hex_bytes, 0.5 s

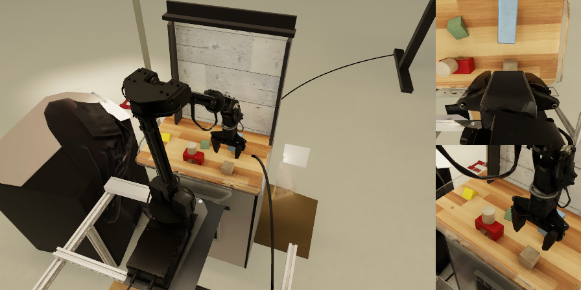R 26 580 566, -1 100 2, 93 2 -36, 55. Camera 666, 0 70 71, 100 0 0

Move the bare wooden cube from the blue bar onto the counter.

done
